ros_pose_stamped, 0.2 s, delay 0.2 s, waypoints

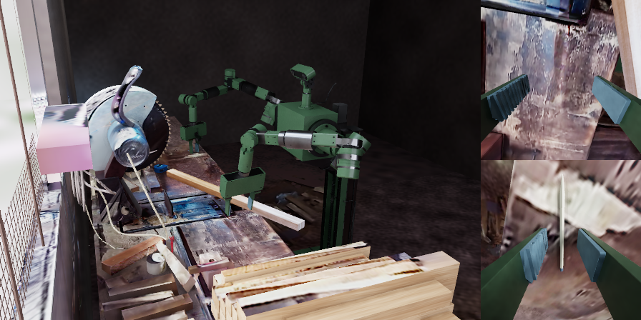R 478 -548 20, 0 0 -100, 89 46 0, 36. L 532 372 99, 4 -24 -97, -99 -17 0, 86. Base. Head 0 28. Camera 985 1672 787, -31 -89 -34, -94 33 0
right_pose: {position: {x: 0.4776, y: -0.5481, z: 0.0200}, orientation: {x: 0.520, y: 0.854, z: -0.001, w: 0.000}}
right_gripper: {position: 0.0363}
left_pose: {position: {x: 0.5325, y: 0.3720, z: 0.0990}, orientation: {x: 0.760, y: -0.639, z: 0.091, w: 0.079}}
left_gripper: {position: 0.0858}
base: {forward: 0.0000, left: 0.0000, turn_left: 0.000}
head: {pan: 0.000, tilt: 0.491}

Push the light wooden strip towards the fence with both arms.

right_pose: {position: {x: 0.4761, y: -0.5480, z: 0.0277}, orientation: {x: 0.520, y: 0.854, z: -0.002, w: 0.001}}
right_gripper: {position: 0.0361}
left_pose: {position: {x: 0.5256, y: 0.3649, z: 0.0977}, orientation: {x: 0.760, y: -0.639, z: 0.091, w: 0.079}}
base: {forward: 0.0000, left: 0.0000, turn_left: 0.001}
head: {pan: 0.000, tilt: 0.489}
